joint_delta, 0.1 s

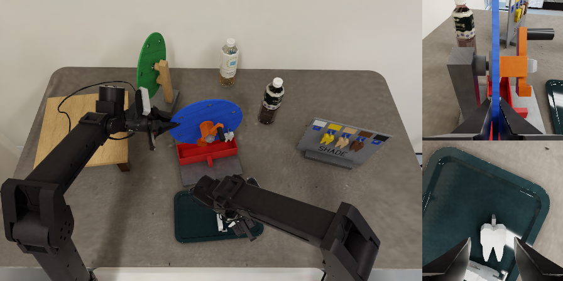R joints 54 104 73 -63 15 116, 216 -86 63, 12 -23 -96, -88 -48 0, 41. L joints -7 108 84 -23 61 45, 435 95 208, 21 -90 -37, -97 -22 0, 5. Camera 1 3 873, 50 -1 -87, 0 -100 1

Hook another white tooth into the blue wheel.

R515503508492501511501 L500500500500500500495
